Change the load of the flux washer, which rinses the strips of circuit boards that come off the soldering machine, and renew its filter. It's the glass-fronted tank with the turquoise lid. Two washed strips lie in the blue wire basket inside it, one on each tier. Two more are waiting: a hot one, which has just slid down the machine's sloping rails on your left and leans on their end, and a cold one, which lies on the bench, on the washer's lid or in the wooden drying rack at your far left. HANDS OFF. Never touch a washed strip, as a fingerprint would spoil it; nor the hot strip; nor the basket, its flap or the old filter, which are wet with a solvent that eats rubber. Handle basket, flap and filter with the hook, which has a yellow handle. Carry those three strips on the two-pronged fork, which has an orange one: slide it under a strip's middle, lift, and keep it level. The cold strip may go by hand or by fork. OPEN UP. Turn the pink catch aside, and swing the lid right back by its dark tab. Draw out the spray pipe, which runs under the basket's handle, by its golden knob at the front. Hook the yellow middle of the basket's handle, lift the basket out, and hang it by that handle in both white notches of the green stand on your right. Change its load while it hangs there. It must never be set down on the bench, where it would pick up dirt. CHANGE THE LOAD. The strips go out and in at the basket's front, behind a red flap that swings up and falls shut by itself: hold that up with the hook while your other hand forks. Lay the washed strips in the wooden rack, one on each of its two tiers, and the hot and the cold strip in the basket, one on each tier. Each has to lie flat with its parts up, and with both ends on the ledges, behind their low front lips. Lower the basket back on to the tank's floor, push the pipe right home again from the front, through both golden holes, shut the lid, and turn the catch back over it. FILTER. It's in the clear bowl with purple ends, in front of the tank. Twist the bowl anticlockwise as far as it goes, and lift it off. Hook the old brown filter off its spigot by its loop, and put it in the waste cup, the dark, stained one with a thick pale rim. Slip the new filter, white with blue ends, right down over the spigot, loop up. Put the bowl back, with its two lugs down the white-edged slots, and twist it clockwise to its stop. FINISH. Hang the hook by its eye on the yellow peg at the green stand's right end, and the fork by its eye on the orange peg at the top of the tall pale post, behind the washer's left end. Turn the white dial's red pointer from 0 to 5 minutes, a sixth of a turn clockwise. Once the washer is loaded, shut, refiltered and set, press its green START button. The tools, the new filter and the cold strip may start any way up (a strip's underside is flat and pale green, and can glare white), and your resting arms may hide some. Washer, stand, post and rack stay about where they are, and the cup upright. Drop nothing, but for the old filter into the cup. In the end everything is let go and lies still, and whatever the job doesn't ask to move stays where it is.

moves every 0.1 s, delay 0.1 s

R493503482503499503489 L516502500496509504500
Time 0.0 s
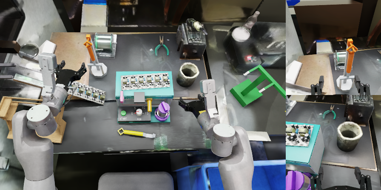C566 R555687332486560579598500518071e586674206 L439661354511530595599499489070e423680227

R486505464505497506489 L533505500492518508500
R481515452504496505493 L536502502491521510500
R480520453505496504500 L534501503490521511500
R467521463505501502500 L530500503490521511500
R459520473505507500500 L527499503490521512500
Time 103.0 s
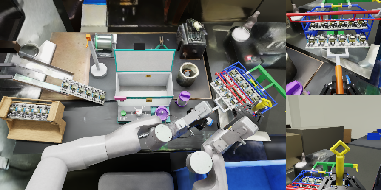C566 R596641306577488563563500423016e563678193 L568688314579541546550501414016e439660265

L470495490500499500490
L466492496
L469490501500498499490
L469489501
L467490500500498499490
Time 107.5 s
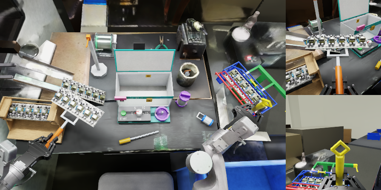C566 R596641306577488563563500423016e563678193 L423679287543539581588500453016e378585198

L469507492500490500490
L466506493500488500490
L468506493500489501490
L468505493500489500490
L468505493500489500490
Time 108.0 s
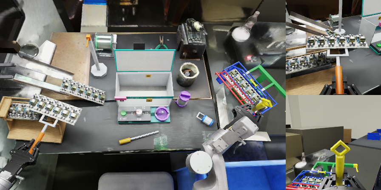C566 R596641306577488563563500423016e563678193 L409682284528539587595500469016e379584197

L469505494500489500490
L482502497500494500490
L486501498500495500490
L485501498500495500490
L484501497500494500490
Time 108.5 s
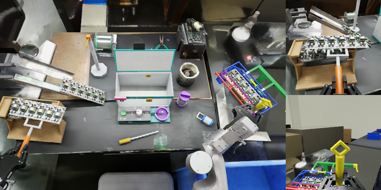C566 R596641306577488563563500423016e563678193 L398684281516540590598500482016e379584197

L487500498501495500490
L490500499501496500490
L491501499
L492500500500498500490
L492500500500497500490
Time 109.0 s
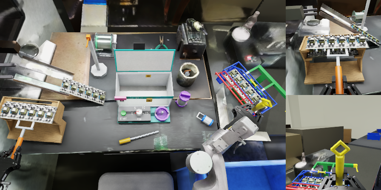C566 R596641306577488563563500423016e563678193 L392685280510540591599500489016e379584197

L493500499501497500490
L494499500
L498499501
L500499502
L500498502
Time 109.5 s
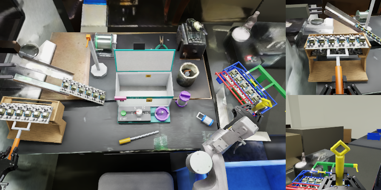C566 R596641306577488563563500423016e563678193 L389685279507540592600500492016e379584197

L500498501
L500498501
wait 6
L501501506
L502503511
L502504514502500500490
L502503513
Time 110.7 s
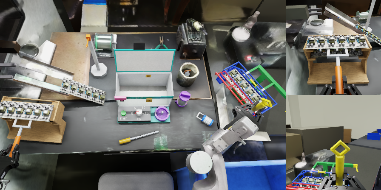C566 R596641306577488563563500423016e563678193 L390686282507539592600501492016e378585197

L503502509
L502503505
L500507502
L501508501
L501508500
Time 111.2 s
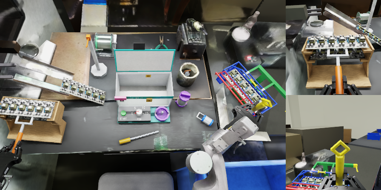C566 R596641306577488563563500423016e563678193 L390688285507538592600501492016e377589198

L501508500
L500508500
L501506499
L501503499
L501502499
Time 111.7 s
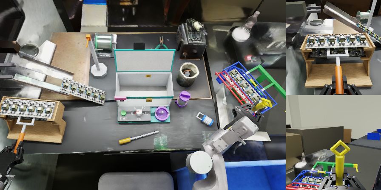C566 R596641306577488563563500423016e563678193 L390690285507537593600501492016e376591200

L501502499
L501502499
L500502499
L500502499
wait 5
L499500492
L499500484
L497500475
L496500470
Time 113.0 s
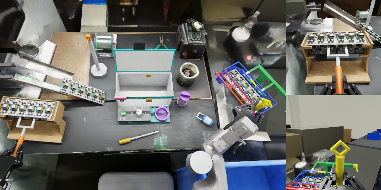C566 R596641306577488563563500423016e563678193 L390690281507537593600500492016e376591200

L495501466
L495501464
L511503475499501500490
L527505487499503501490e500505490
L537504495499505500490e499508490
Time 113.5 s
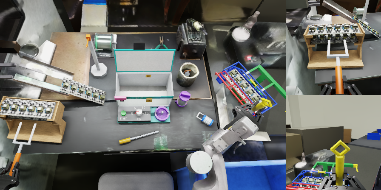C566 R596641306577488563563500423016e563678193 L393692266509539592600501490016e377589199

L536502496501504500490
L536503495501504500490
L537505493500505499490
L537505498501505501490
L536507503502504502490
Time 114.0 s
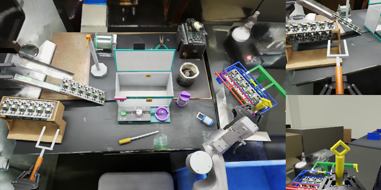C566 R596641306577488563563500423016e563678193 L411694263516539591598503481016e375595198

L536507505503504502490
L529509515504502503490
L525512524504500503490
L524512529504501503490
L520511531505499505490
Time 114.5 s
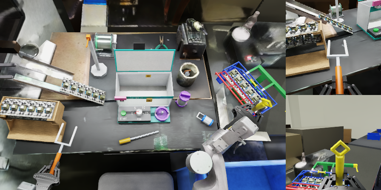C566 R596641306577488563563500423016e563678193 L425700269516537592597510479016e372610205

L513511534505496507490
L514510532505497507490
L510505522504499504490
L508503519502498504490
L505503518501497506490
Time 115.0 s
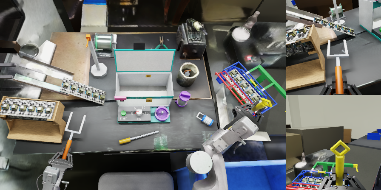C566 R596641306577488563563500423016e563678193 L430706282508534594596522484016e373625217

L508501518502498505490
L506501515502498504490
L505500513502499503490
L504500511502499503490e502509499
L502500510501499503490e502509497
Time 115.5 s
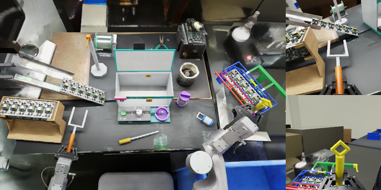C566 R596641306577488563563500423016e563678193 L432708290502532595594531488016e375631222

L502502506500499502490
L503501507501499502490
L503501507501498502490
L502500505
L501498503
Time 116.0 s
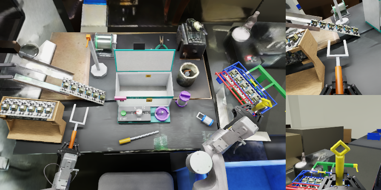C566 R596641306577488563563500423016e563678193 L433709292499532595593534489016e376635223

L499498502
L499498502
L499498502
L499498502
L499498502
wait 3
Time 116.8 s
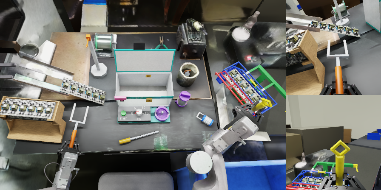C566 R596641306577488563563500423016e563678193 L433709293498532595593535490016e376635223

hold
L500497504500500507490
L500494509500499514490
L503492515500499515490
L505492518500500514490
L506494522500500508490e504510501
L506497525e503510499
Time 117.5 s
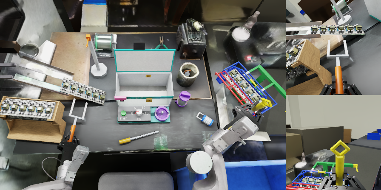C566 R596641306577488563563500423016e563678193 L433705301490531594583556490016e378637227

L503501524
L504501524
L505499526
L505499527
L505496516e503507499
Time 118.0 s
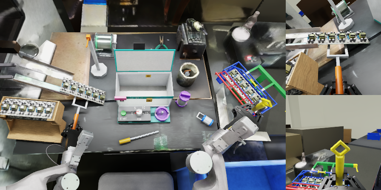C566 R596641306577488563563500423016e563678193 L434706311489532594583555491016e379640228

L506492506e501506494
L507494498499500495490
L506493497499500492490
L505490498500500490490
L506488499500501488490
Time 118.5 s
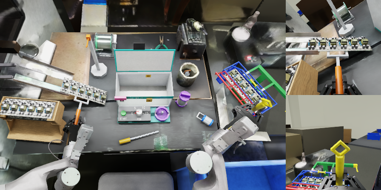C566 R596641306577488563563500423016e563678193 L436702314491533594587549491016e379640227

L507487500500501485490
L506485500500500484490
L505484500499500484490
L505484500499500484490
L503482501500500483490e494489488
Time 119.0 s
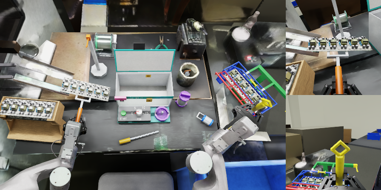C566 R596641306577488563563500423016e563678193 L440696314501535594597523490016e376635223

L503482501501500483490e494488488
L501479500501500488490
L502476499501500491490
L511469508502505495490
L519468515502509499490
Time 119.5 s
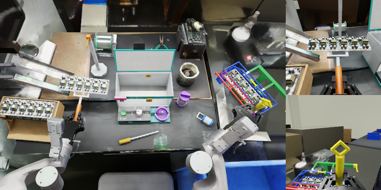C566 R596641306577488563563500423016e563678193 L442686315511534594599500488016e374628219

L525470517502512500490
L530474514501515500490
L523482510501511500490
L524484504502511500490
L532488497501515500490
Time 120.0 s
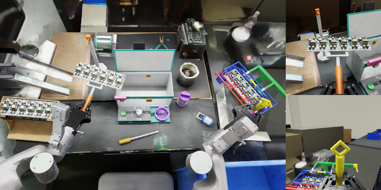C566 R596641306577488563563500423016e563678193 L453676320529533590595501469016e373625220

L524490497501511500490
L523491495501511500490
L532492490500515500490
L526492492500511500490
L526492492501510500490
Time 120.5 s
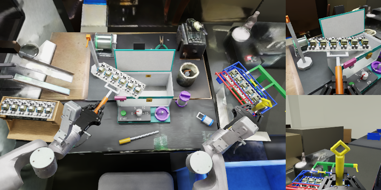C566 R596641306577488563563500423016e563678193 L467673317548534581586501449016e373625221

L532494488501513500490
L530494488501512499490
L529495490500511500490
L534496490500513500490
L533495491501512499490e507517512
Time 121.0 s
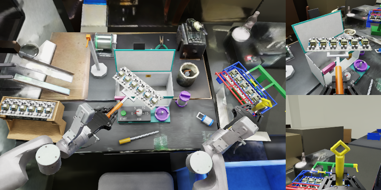C566 R596641306577488563563500423016e563678193 L483671311565535568572501431016e375630226

L532496494501510500490e510521514
L536499494500509500490
L534498495500508499490
L535499498500507499490
L537502500500505500490
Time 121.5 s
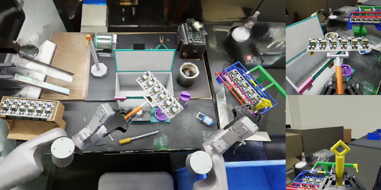C566 R596641306577488563563500423016e563678193 L498671309574535558561501421016e381639235

L535501499500505499490
L534502498501504499490
L536505499
L535505497
L535506496499502500490
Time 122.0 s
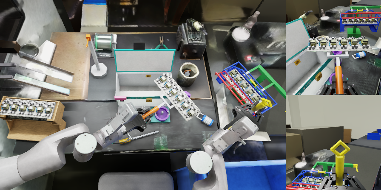C566 R596641306577488563563500423016e563678193 L514673310576535555558502419016e390647244

L535508496
L533506495e527521511
L533507494e528521508
L535510493499501499490
L533510493
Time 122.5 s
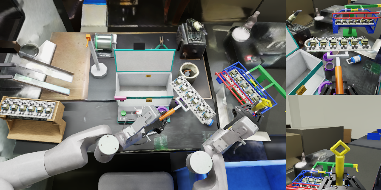C566 R596641306577488563563500423016e563678193 L529677309576536554557502418016e403656251

L533510494500503500490
L535510496
L533509496
L534508499500503500490
L534508501499503500490
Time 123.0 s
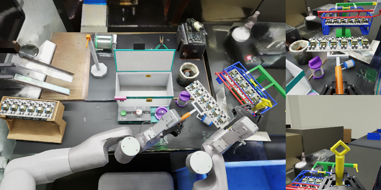C566 R596641306577488563563500423016e563678193 L545683308578536551555501416016e417662256

L531506502e529508504
L520502500500502500490e518507500
L516503500
L516503502500501499490
L516503501
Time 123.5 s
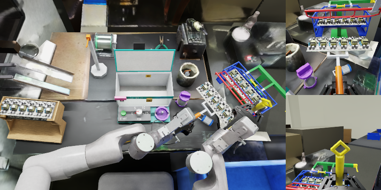C566 R596641306577488563563500423016e563678193 L556686309579537549553501415016e427665259

L514502501500502500490
L512500501
L510499501
L509501500
L509500500
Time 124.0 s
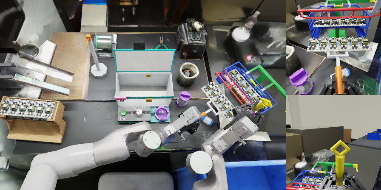C566 R596641306577488563563500423016e563678193 L561688311579538548551501414016e432665260

L509499500501502499490
L508499499
L504499500
L503498499
L502497499
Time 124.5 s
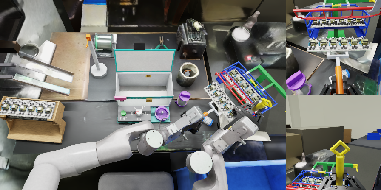C566 R596641306577488563563500423016e563678193 L563689311580537547550501414016e434664261

L502497498
L503498498
L502498499
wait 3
L503499504
L506498509499499500490
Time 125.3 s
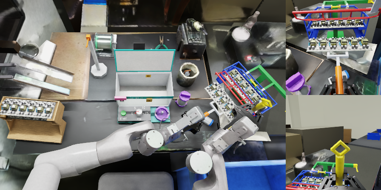C566 R596641306577488563563500423016e563678193 L564688311580537547550501413016e435664261

L515498513
L523499514
L526499514
L526499515
L516499510
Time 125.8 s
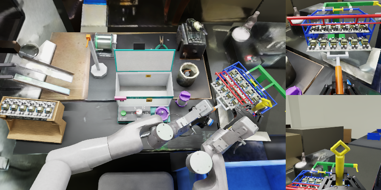C566 R596641306577488563563500423016e563678193 L573688317580537547551500414016e444663264

L514499508
L515500509
L516499509
L509499505
L507500505
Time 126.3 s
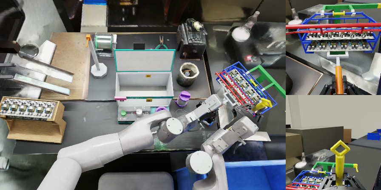C566 R596641306577488563563500423016e563678193 L580688321580537547551500414016e452660265

L508501505
L507500504e507492505
L503502501e503494505
L500506501
L500507501
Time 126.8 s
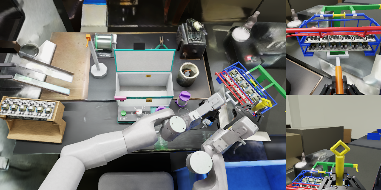C566 R596641306577488563563500423016e563678193 L583689323580537547551500414016e455658266

L500507500
L500508498
L500507498
L500506498
L500504499
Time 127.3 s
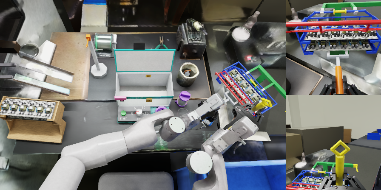C566 R596641306577488563563500423016e563678193 L583691324580537547551501414016e455658266

L500504498
L500503499
L500503499
L500503499
L500502499
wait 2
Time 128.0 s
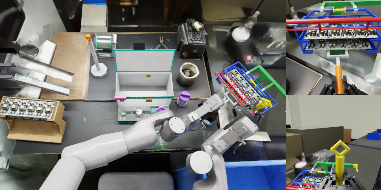C566 R596641306577488563563500423016e563678193 L583691323580537547551500414016e455659266

hold
L493500496
L486500492
L477501489
L473501486
L469500484
L468500483
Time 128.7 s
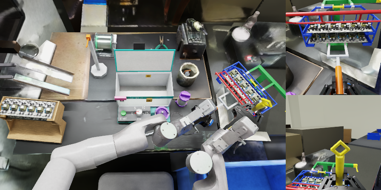C566 R596641306577488563563500423016e563678193 L574691318580537547551501414016e445660265

L462489498505507506490
L457478511510515511490
R495512497 L452466526513516512490
R490524494 L451467526513516513490
R490535496 L451468524512515513490
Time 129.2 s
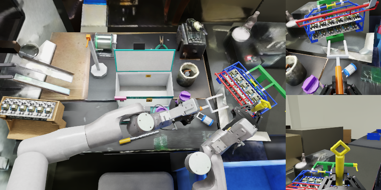C566 R595643305577487562563501422016e564677192 L555684318583544534530516406016e426650270

R493536497 L450468523512514513490
R499536500 L450469521511514513490
R503535502 L450469520509513513490e475460500
R510533504 L450469521509511513490e479464498
R514531506 L451469522509510513490
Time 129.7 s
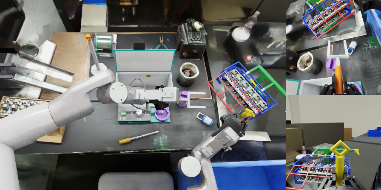C566 R594660305577488563563501423016e564676188 L530671324578560519497534406016e411627273

R518526509 L451470522509511513490
R521523512 L450470523510511513490
R520515511 L451471526511512513490
R517510509 L452471528512513513490
R515507508 L453472530513514512490
